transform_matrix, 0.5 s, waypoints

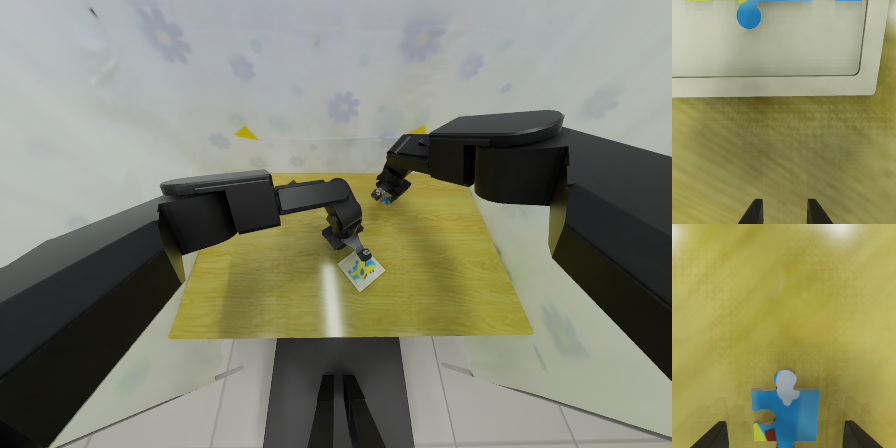R 658 -178 30, 0 -1 -100, 73 68 0, 46. L 458 1 50, 0 2 -100, -60 80 1, 17. Base. Camera 218 25 596, 49 -1 -87, 0 -100 1
right matrix: -0.682 0.731 0.003 0.658 0.731 0.682 -0.008 -0.178 -0.007 -0.003 -1.000 0.030; gripper: 0.046
left matrix: -0.796 -0.605 0.000 0.458 -0.605 0.796 0.017 0.001 -0.010 0.013 -1.000 0.050; gripper: 0.017
base: 0.000 0.000 0.000

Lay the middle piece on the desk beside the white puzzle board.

right matrix: -0.682 0.731 0.004 0.658 0.731 0.682 -0.010 -0.178 -0.010 -0.004 -1.000 0.030
left matrix: -0.791 -0.612 -0.004 0.429 -0.612 0.791 0.000 -0.029 0.003 0.003 -1.000 0.041; gripper: 0.018
base: 0.000 0.000 0.001
